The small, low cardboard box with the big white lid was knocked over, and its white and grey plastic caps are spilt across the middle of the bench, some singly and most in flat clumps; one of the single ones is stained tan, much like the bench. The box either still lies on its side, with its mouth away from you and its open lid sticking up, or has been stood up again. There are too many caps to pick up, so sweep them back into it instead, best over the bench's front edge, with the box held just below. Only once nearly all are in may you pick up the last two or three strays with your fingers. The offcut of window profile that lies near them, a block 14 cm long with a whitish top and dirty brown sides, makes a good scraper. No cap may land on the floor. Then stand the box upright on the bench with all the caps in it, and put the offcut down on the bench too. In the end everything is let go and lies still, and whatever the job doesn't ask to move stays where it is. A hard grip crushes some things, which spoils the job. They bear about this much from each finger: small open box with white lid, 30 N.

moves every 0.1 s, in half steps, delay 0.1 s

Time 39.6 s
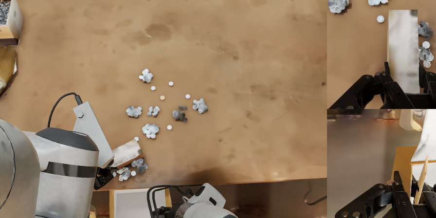C567 R500743275466591523406468488014e533608175 L467709299538591519545500411041e444552238

R501500492e510508487 L541488413
R499500494e510508487 L538486409
L536486410
L534486410
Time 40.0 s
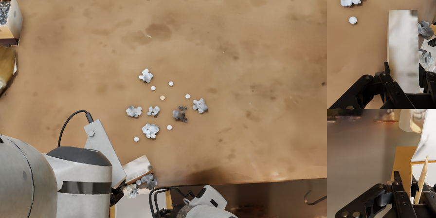C567 R501743273465591522406467487014e533608174 L474709289538591518545499411041e446551234

R497500506 L522474447
R497500508 L511460481
R497500508 L506448529
R499500508 L508444556502502500490
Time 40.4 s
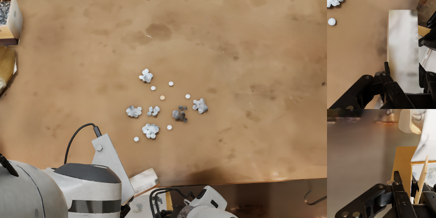C567 R501743273465591521406467487014e534608174 L477708283538591518544499410041e447549229

R499500508 L512442571502504500490
R499502506 L510456554
R499502504 L524472556500508498490
L540486559498514498490
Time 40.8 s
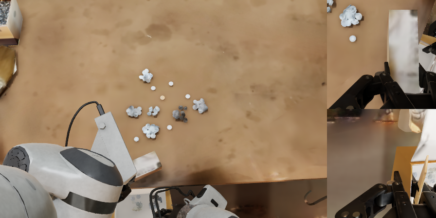C567 R500743273465591522406467488014e534609174 L478701292538591518540501409041e446548226

Re506512489 L555494567496520497490
Re508512489 L549500554494516497490
R506502499 L550508556494516497490
R518502501 L554512559494520497490
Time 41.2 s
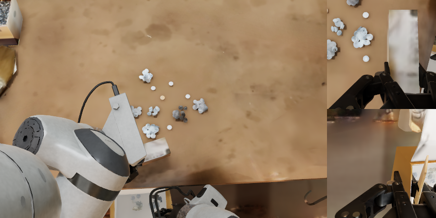C567 R500743273465591522406467488014e534610173 L484699303538591515530503405041e447550230

R526502502 L561510568492522497490
R526500502 L551510552493516495490
R532500501 L550510556493516495490
R538502500 L554510559492520497490
